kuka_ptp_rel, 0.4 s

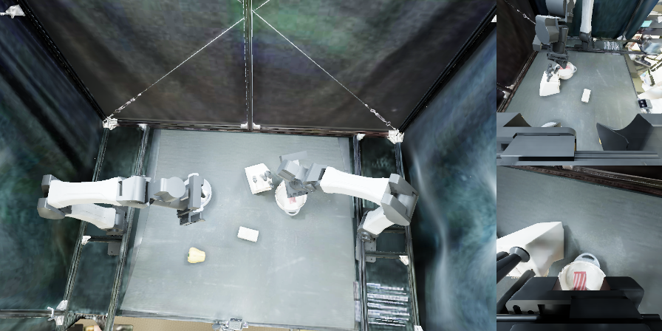R joints -18 87 60 -42 11 48, 127 -179 76, 31 22 -93, 29 -95 -13, 21. L joints -1 73 74 -42 0 0, 20 121 239, 4 -75 -66, -100 -5 -1, 74. Camera -277 -51 1341, 38 2 -93, 3 -100 -1

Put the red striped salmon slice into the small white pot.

R: PTP_REL {A1 0.09, A2 1.58, A3 -2.50, A4 3.84, A5 0.12, A6 -0.10}
R: GRIP(0.0)
